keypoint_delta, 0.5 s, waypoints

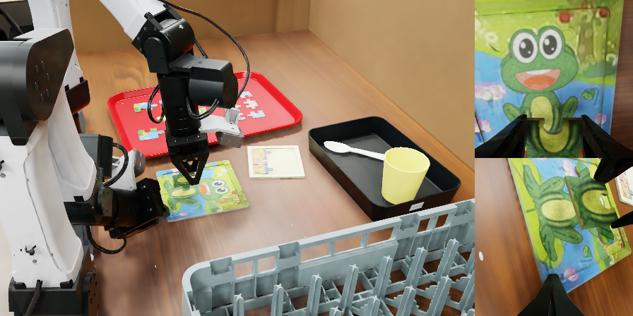R -127 552 621, 49 62 62, 82 -57 -8, 0. L -81 519 690, 11 99 -7, 20 -9 -98, 40. Camera 570, 0 58 82, 100 0 0

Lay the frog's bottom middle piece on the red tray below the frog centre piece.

R500503497495506497495506498 L499483501514497499516500489
